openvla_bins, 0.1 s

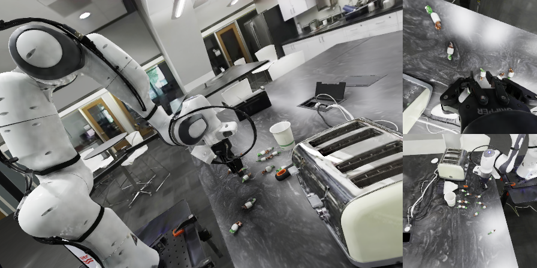R 142 152 776, 50 80 32, -40 -11 91, 42. Camera 512, -47 -82 -31

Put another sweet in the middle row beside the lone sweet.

129 127 130 128 128 128 123
